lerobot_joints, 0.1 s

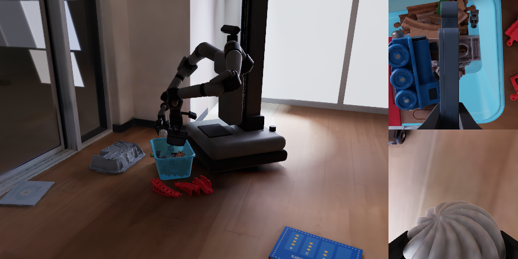R joints -25 67 -60 -93 14 26 -35, 359 -329 88, 0 18 -98, 89 -45 -9, 61. L joints -46 51 -56 -104 -50 -64 -58, 398 126 269, -8 -11 -99, 26 96 -13, 11. Torso joints 32. Base. Camera 887 1774 908, -32 -88 -34, -94 34 0
{"right_j1.pos": -25.5, "right_j2.pos": 67.0, "right_j3.pos": -59.9, "right_j4.pos": -93.2, "right_j5.pos": 13.9, "right_j6.pos": 25.5, "right_j7.pos": -35.1, "right_grip.pos": 68, "left_j1.pos": -46.5, "left_j2.pos": 51.0, "left_j3.pos": -56.3, "left_j4.pos": -103.8, "left_j5.pos": -50.1, "left_j6.pos": -63.7, "left_j7.pos": -58.0, "left_grip.pos": 12, "t1.pos": 31.9, "forward.pos": 0.0, "left.pos": 0.0, "turn_left.pos": 0.0}

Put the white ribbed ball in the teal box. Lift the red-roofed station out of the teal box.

{"right_j1.pos": -25.5, "right_j2.pos": 67.0, "right_j3.pos": -59.9, "right_j4.pos": -93.2, "right_j5.pos": 13.9, "right_j6.pos": 25.5, "right_j7.pos": -35.1, "right_grip.pos": 23, "left_j1.pos": -44.2, "left_j2.pos": 53.8, "left_j3.pos": -52.0, "left_j4.pos": -102.8, "left_j5.pos": -54.3, "left_j6.pos": -68.1, "left_j7.pos": -52.0, "left_grip.pos": 0, "t1.pos": 31.9, "forward.pos": 0.0, "left.pos": 0.0, "turn_left.pos": 0.0}
